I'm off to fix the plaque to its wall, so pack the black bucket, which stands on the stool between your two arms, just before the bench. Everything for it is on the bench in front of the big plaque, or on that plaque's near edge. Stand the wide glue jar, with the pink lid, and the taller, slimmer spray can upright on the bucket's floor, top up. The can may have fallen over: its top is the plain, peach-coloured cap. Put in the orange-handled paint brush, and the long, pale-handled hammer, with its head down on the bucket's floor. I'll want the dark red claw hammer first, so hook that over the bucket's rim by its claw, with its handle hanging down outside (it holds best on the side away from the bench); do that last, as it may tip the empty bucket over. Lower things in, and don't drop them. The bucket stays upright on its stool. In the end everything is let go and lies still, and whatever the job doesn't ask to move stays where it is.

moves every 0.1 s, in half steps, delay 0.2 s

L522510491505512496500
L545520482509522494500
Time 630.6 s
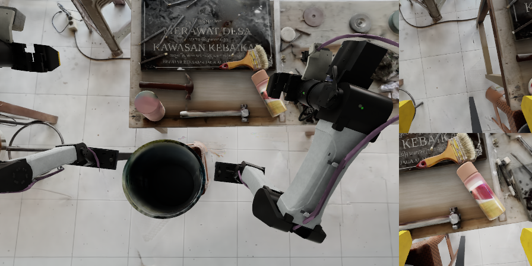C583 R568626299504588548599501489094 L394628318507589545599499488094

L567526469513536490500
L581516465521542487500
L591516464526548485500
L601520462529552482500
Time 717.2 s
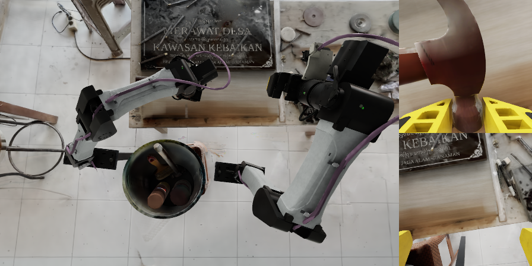C583 R568626299504588548599502489093 L496687311503599515598500479025

L498512501
L498512501
L498512501
L497512499
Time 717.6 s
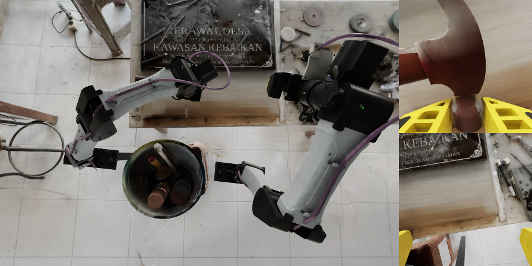C583 R568626299504588548599502489093 L496687312503599516598500479025

L497510499
L500508500
L500506500
L501504502
L501504502
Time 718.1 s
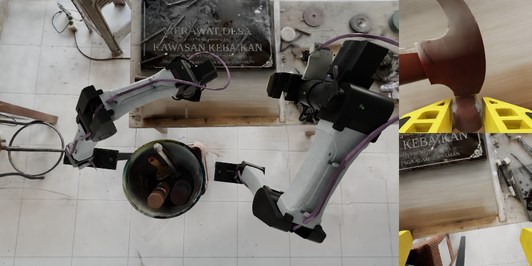C583 R568626299504588548599502489093 L496687312503599516598501479025

L500504500
L500504500
L506492478500498500490
L513478456499496498490
L520458425500492496490
L526436397501490491490
L526408371500490485490
L522384362503486480490
L517374360503484475490
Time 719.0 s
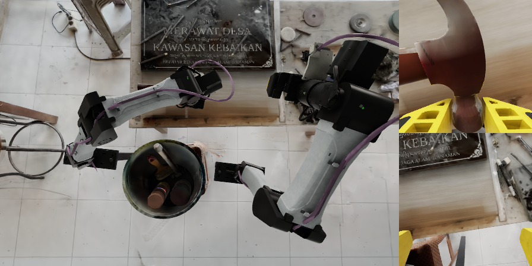C583 R568626299504588548599502489093 L500685299504599516598500481025

L509378361502482473490
L501390362500482474490
L495398364498482475490
L491400366499484470490
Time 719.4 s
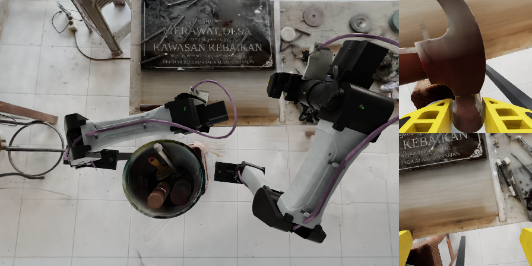C583 R568626299504588548599502489093 L505666273518597518598485484025

L492396367497486467490
L490394368495488461490
L491390370496488457490
L494392371491490452490
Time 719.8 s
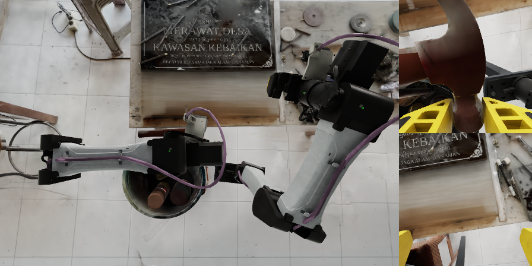C583 R568626299504588548599502489093 L505654252529594517595473486025

L497394370490492448490
L504396369486492443490
L508396370484494439490
L513398366482494434490
